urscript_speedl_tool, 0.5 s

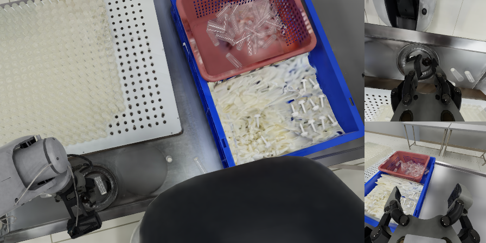R 428 685 263, -54 25 80, 83 -1 56, 121. L -250 891 -37, 13 94 -31, -92 0 -38, 23. Camera 936, 0 98 18, 100 0 0

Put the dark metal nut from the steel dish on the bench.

speedl(in_tool([0.000, 0.000, 0.000, 0.00, 0.00, 0.00]), a=5) # right
rq_move(0) # right
speedl(in_tool([-0.028, 0.120, 0.016, 0.00, -0.44, -0.06]), a=5) # left
rq_move(228) # left
